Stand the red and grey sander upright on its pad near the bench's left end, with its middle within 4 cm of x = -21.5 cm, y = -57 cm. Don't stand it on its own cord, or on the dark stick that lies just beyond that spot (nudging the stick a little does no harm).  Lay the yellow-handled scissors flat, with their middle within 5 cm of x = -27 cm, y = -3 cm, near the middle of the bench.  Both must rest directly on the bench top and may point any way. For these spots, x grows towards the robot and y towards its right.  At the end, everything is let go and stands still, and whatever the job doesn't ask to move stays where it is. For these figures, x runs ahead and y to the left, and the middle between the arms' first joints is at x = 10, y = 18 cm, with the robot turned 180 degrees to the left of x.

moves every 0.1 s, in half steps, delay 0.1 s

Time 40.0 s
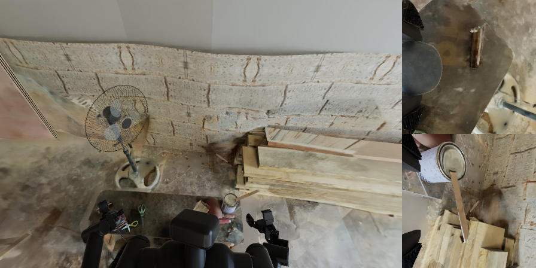C547 R586808364486557581598498519083e565760235 L345832367469583546583500556071e383746265

L412478514504494504490
L436476517504496504490
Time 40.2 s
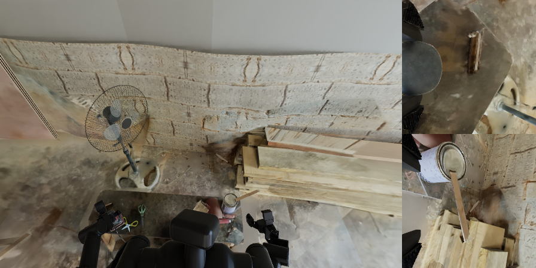C547 R586808364486557581598498519083e565760235 L339832366468584545582500557071e382745266

L442478518506498503490
L434482517506498501490
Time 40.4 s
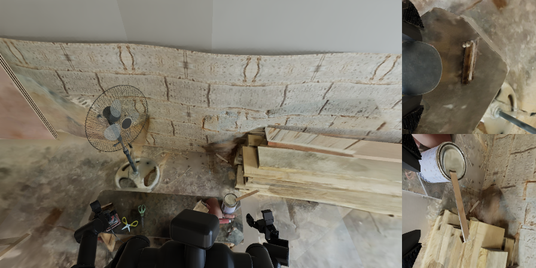C547 R586808364486557581598498519083e565760235 L333831367468583545581501558071e380743268

L412482512504494504490
L436478517504496504490
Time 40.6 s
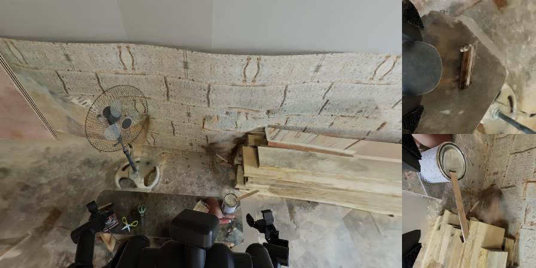C547 R586808364486557581598498519083e565760235 L327832366468584544581500559071e379742271

L449492521
L450508517504498502490
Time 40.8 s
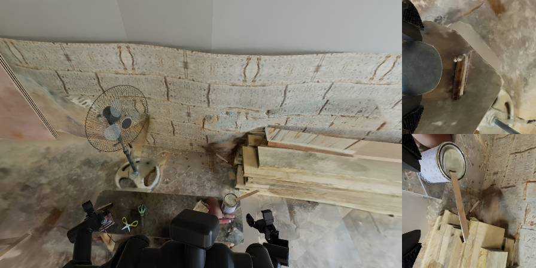C547 R586808364486557581598498519083e565760235 L321832367467583544580500560071e378741274

L442510512504496504490e502502540
L452502517
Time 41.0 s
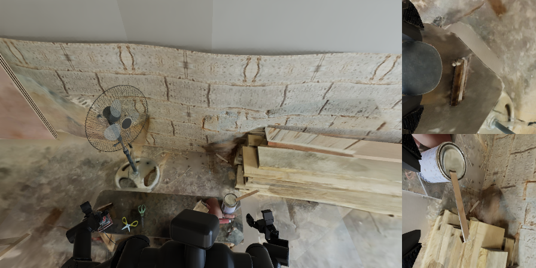C547 R586808364486557581598498519083e565760235 L317835366466584543580501561071e377741277

L469492523506498503490
L482496520
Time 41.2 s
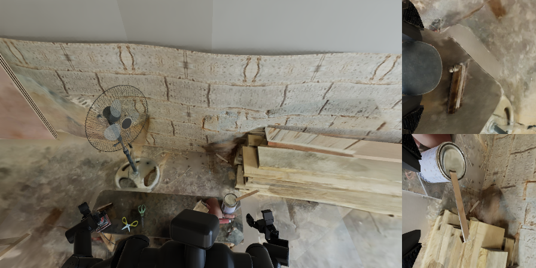C547 R586808364486557581598498519083e565760235 L313837366466583543579501561071e378741280

L484498518
L486500517
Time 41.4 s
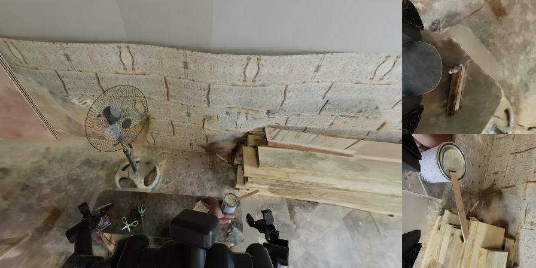C547 R586808364486557581598498519083e565760235 L312838366465583543579501561071e378742282

L488500515
L490498515
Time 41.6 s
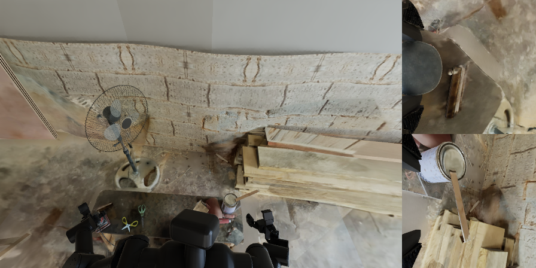C547 R586808364486557581598498519083e565760235 L312840366465583543579501562071e378742283

L490496517
L492498513
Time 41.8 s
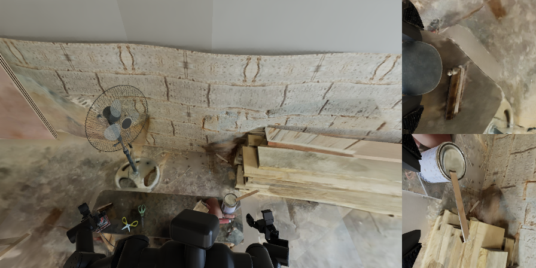C547 R586808364486557581598498519083e565760235 L311840367465583544579501562071e379742285

L493502511
L495506508
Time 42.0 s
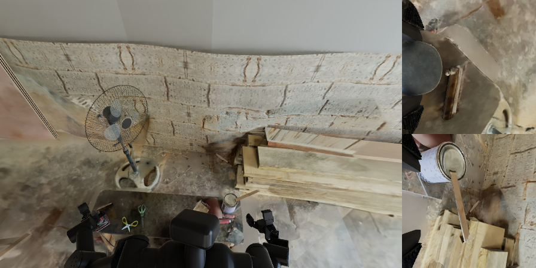C547 R586808364486557581598498519083e565760235 L310840368465582544579501562071e379742286

L497504506
hold
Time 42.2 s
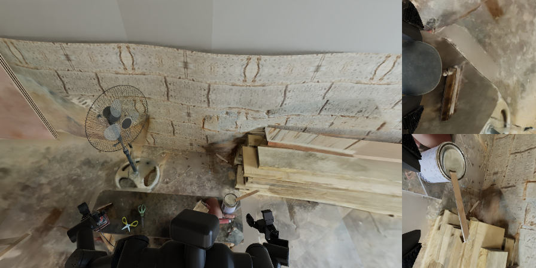C547 R586808364486557581598498519083e565760235 L309840369464582545579501562071e379742287

L504502500
L504502498
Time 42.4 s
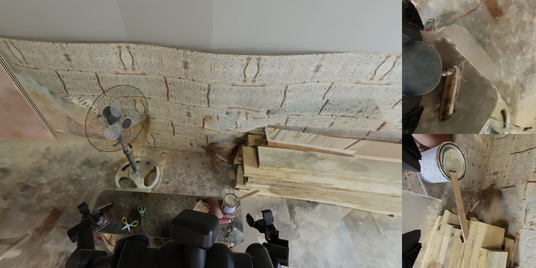C547 R586808364486557581598498519083e565760235 L309840369464582545579501562071e379742287

L504502498
L502502500
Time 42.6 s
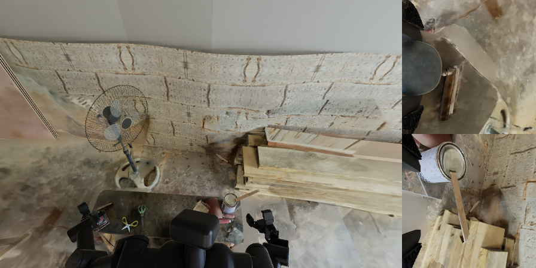C547 R586808364486557581598498519083e565760235 L309840369464582545579501562071e379742287

L502504500
L502502500
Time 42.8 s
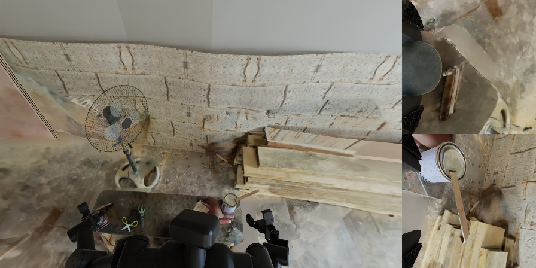C547 R586808364486557581598498519083e565760235 L309840369464582545579501562071e379742287

L504502498
L504502498
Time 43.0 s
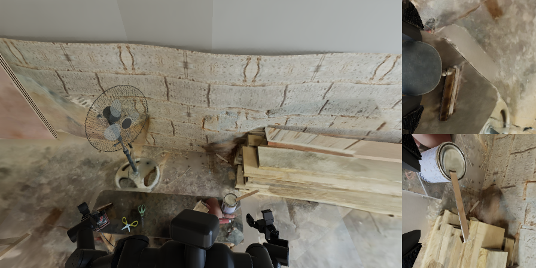C547 R586808364486557581598498519083e565760235 L309840369464582545579501562071e379742287

L504502498
L502502500
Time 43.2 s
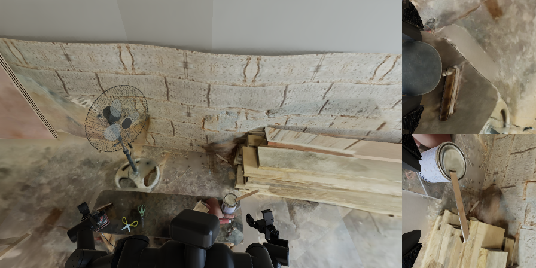C547 R586808364486557581598498519083e565760235 L309840369464582545579501562071e379742287

hold
L502502500500500498514
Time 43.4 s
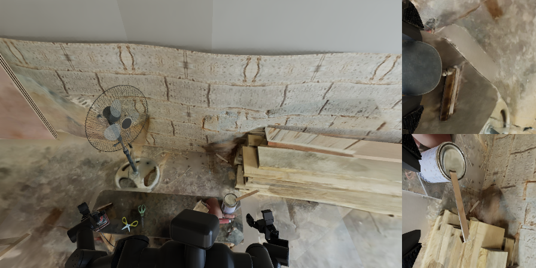C547 R586808364486557581598498519083e565760235 L309840369464582545579501562071e379742287

L502502500500500498512
L502502500500500500510
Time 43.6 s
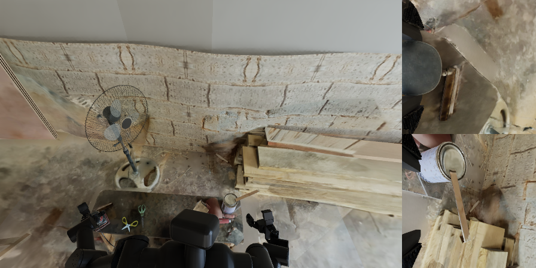C547 R586808364486557581598498519083e565760235 L309840369464582545579500562073e379742287

L502502500500502500507
hold
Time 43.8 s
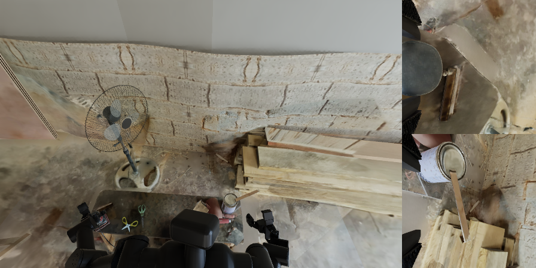C547 R586808364486557581598498519083e565760235 L309841369465582545579500562081e379742287

hold
hold
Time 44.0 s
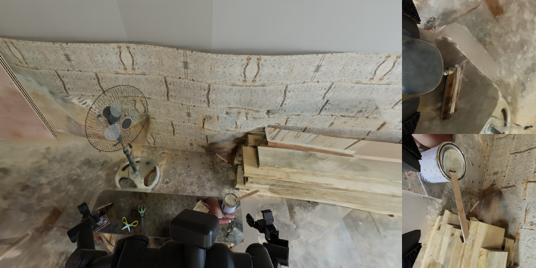C547 R586808364486557581598498519083e565760235 L310841369465582545579500561082e379742287

hold
L507478493
L514456485
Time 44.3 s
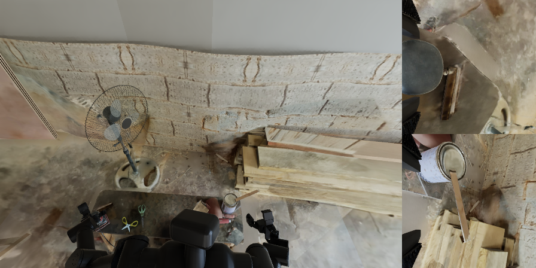C547 R586808364486557581598498519083e565760235 L310840368465582545579500561082e379742286

L527428473
L540414466498500500500
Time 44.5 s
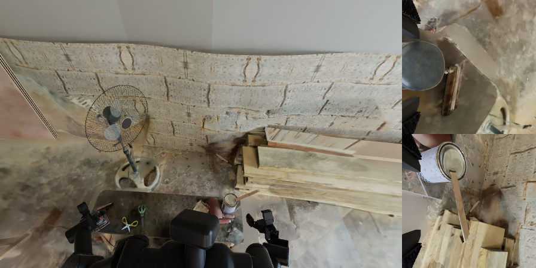C547 R586808364486557581598498519083e565760235 L312835367465582545579500561082e378741280

L557444474494500497486
L568480489494502495486
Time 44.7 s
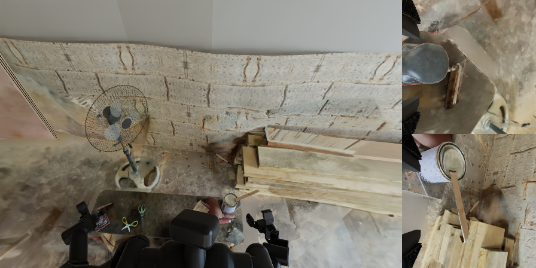C547 R586808364486557581598498519083e565760235 L316827364465582544579501562082e376739272

L579502497495502493488
L553500498496500496494
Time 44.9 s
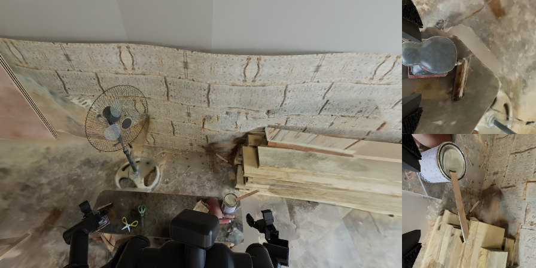C547 R586808364486557581598498519083e565760235 L323826363466584542579501561073e377740269

L554504502496500496487
L562508501494500495488
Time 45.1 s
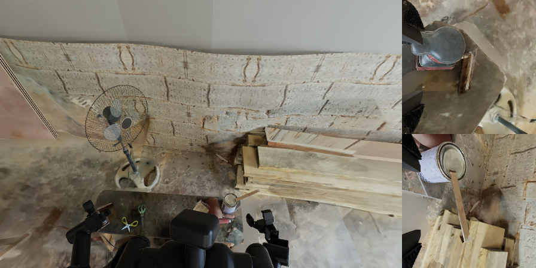C547 R586808364486557581598498519083e565760235 L328826363467585541579501561068e379741267

L582512505495502491490
L556508506496502496495e522526502
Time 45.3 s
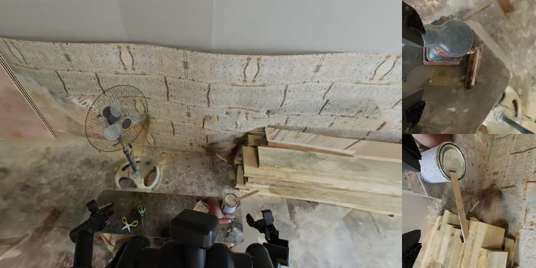C547 R586808364486557581598498519083e565760235 L335827363469587539579501562060e380743267

L549520508496502496490e525530509
L555532508496500496491
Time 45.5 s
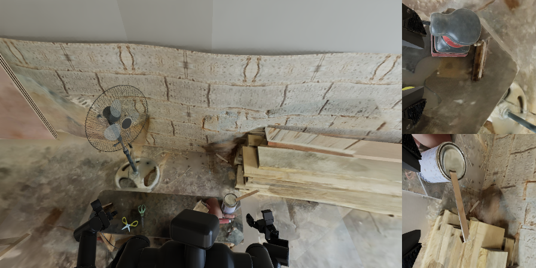C547 R586808364486557581598498519083e565760235 L340829363470588538579501561057e382745267

L567540512495500493493
L547528507
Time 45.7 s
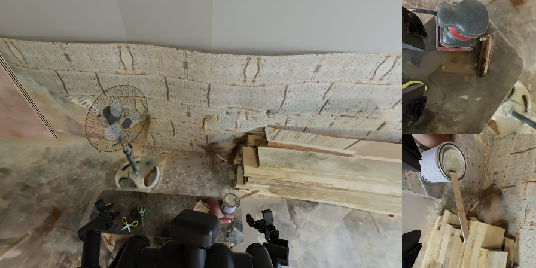C547 R586808364486557581598498519083e565760235 L345832364471589536579501561051e385748268

L533536510
L525550507498500498500
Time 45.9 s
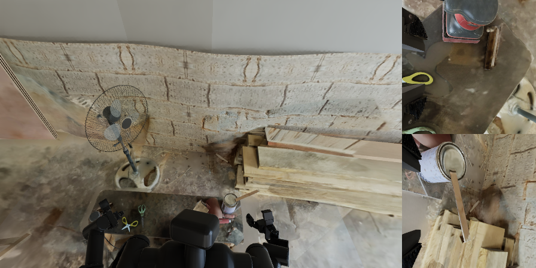C547 R586808364486557581598498519083e565760235 L349835365472589536579500561049e386750270

L530556505
L521544506
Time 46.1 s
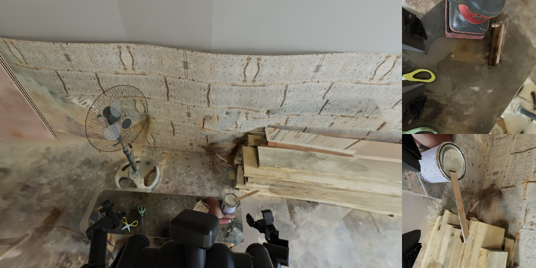C547 R586808364486557581598498519083e565760235 L352840365473590535579500561049e388752271

L515528506
L514524504498500498500
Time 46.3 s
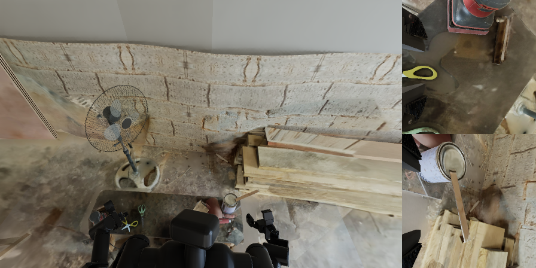C547 R586808364486557581598498519083e565760235 L353844366473590535579500561049e389753272

L509522505
L508520505
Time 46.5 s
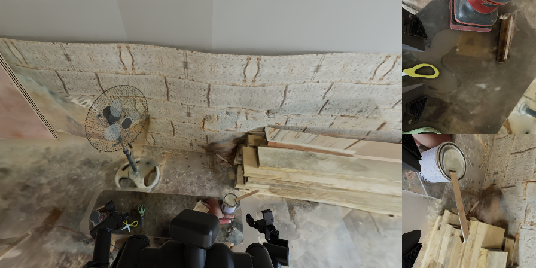C547 R586808364486557581598498519083e565760235 L354846366474590534579500561049e390753273

L508518503
L506514501
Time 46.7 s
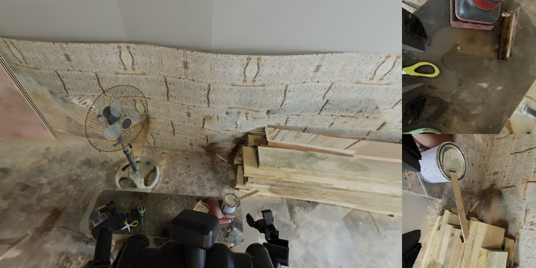C547 R586808364486557581598498519083e565760235 L355848366474590534579500561049e390754274

L506512501
L506512503
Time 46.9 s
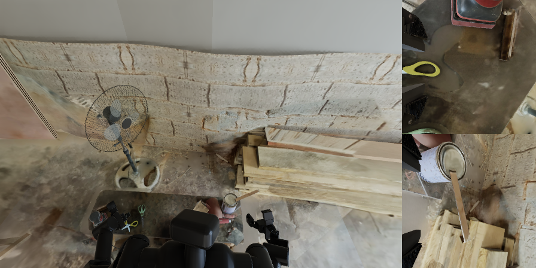C547 R586808364486557581598498519083e565760235 L355849366474590534579500561049e391754275

L506512503
L508512503
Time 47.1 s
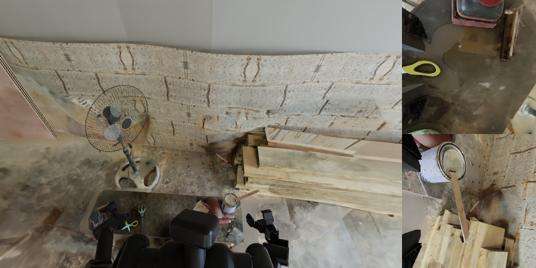C547 R586808364486557581598498519083e565760235 L355850367474590534579500561049e391754275

L506508501
L504504500
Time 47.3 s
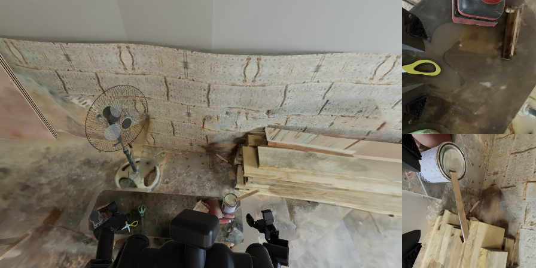C547 R586808364486557581598498519083e565760235 L356851367474590534579500561049e391755275

hold
hold
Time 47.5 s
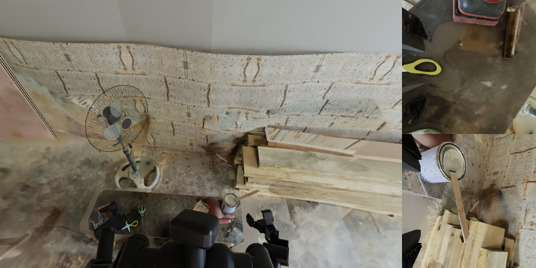C547 R586808364486557581598498519083e565760235 L356851367474590534579500561049e391755276

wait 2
L500514502498502500500
L498524502
L496522502
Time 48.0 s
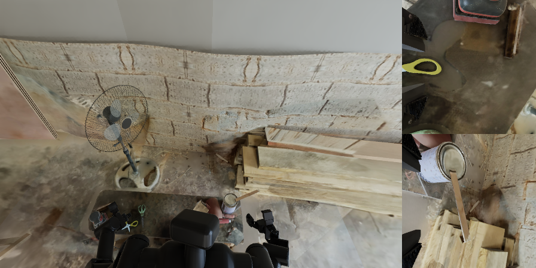C547 R586808364486557581598498519083e565760235 L356853367475591534580500560049e392755277

L496514504
L498512502
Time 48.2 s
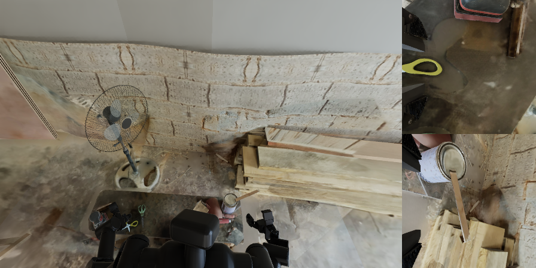C547 R586808364486557581598498519083e565760235 L356855367475591534580500560049e392755278

L498512502
L498512500
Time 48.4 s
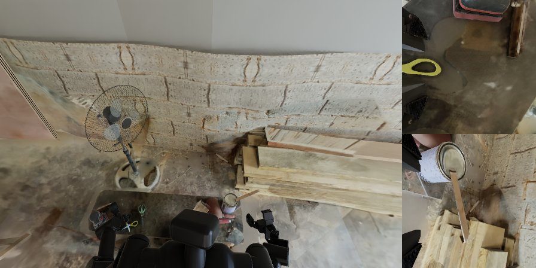C547 R586808364486557581598498519083e565760235 L355857367474591534580500560049e392755279

L500512500
L502512500
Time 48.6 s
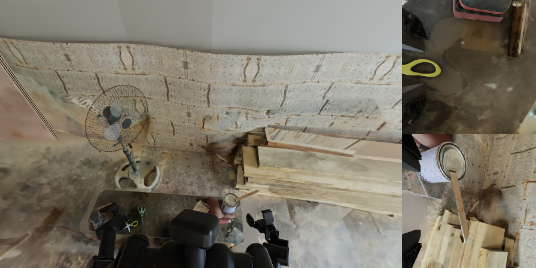C547 R586808364486557581598498519083e565760235 L355858367474591534580500560049e392755279

L502510500
L502506500500500500460
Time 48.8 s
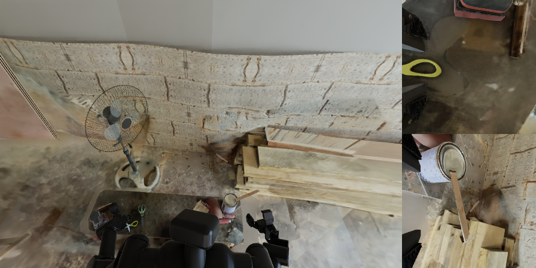C547 R586808364486557581598498519083e565760235 L355859367474591534580500560049e392756280

L500502500500500500460
L500502500500500500460
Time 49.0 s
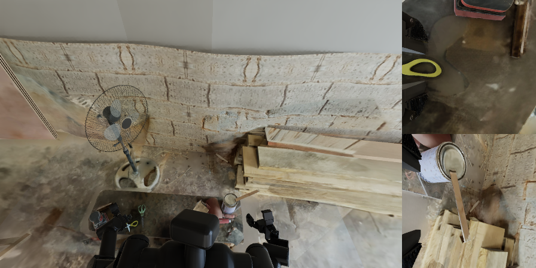C547 R586808364486557581598498519083e565760235 L355859368474590534580500560035e393756280

L502504496500500500474
L502504496500500500474
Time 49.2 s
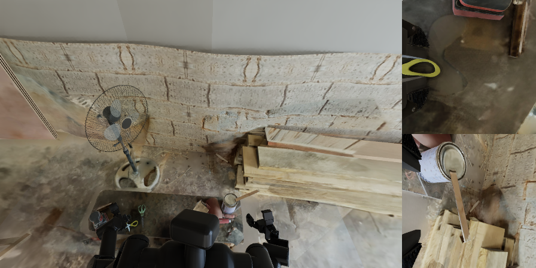C547 R586808364486557581598498519083e565760235 L355859368474590534580500560027e393756280

L503504494498500500474
L503504494
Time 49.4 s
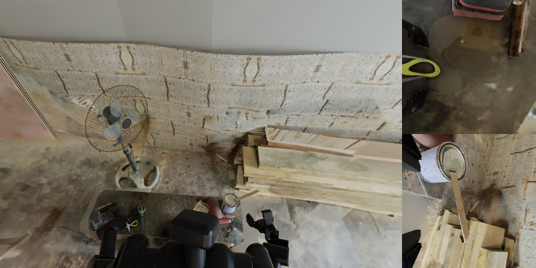C547 R586808364486557581598498519083e565760235 L355859368474590534580500560027e393756280

L503504494
L503504494
L503504494
L502502496
L502502496
L502502496
L502502496
L504480498
L504458498
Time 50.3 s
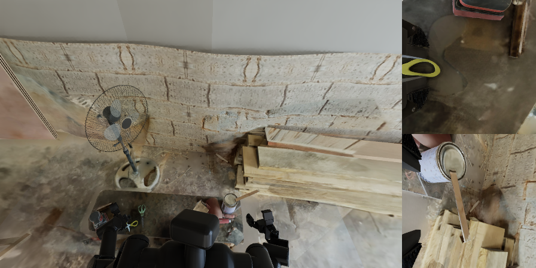C547 R586808364486557581598498519083e565760235 L355859367474591533580501560027e393756280

L525436513504504500490
L544424521504508500490
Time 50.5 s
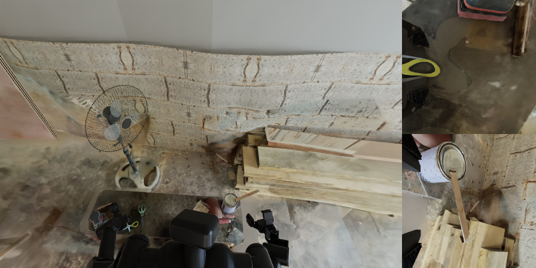C547 R586808364486557581598498519083e565760235 L357855366475591532580501560027e392755277

L566450521504512500490
L570478520504512500490
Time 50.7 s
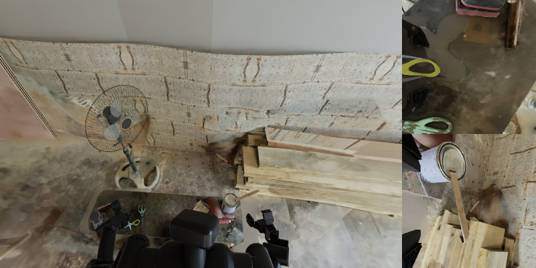C547 R586808364486557581598498519083e565760235 L363848368476591534582501557027e392755275

L575496516502512500490
L545496513502508500490
